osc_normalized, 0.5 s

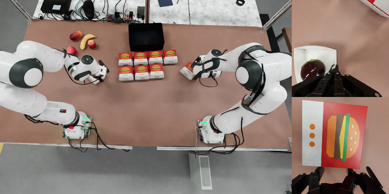R 413 -445 28, 2 1 -100, 79 -61 1, 60. L 350 396 43, 10 10 -99, -74 -66 -14, 3. Camera -143 -2 1133, 30 0 -95, 3 -100 1

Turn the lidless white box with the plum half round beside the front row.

[0.197, 0.003, 0.001, -0.004, 0.004, 0.542, -0.35, -0.009, -0.256, -0.001, 0.005, 0.000, -0.546, 1.00]
